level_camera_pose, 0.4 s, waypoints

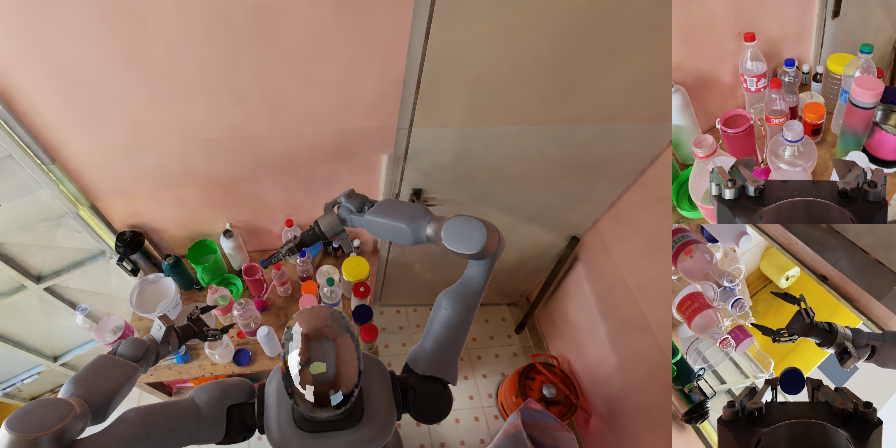R -220 977 528, -87 33 -37, 5 -68 -73, 29. L -366 1142 437, 53 61 59, 74 0 -67, 83. Camera 1407, -2 83 56, 100 2 0
R445744382413533463505432427029 L409785359553561559574500433083

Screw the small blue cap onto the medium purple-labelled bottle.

R447743382415542468502443418012 L408794357545568558579500439084
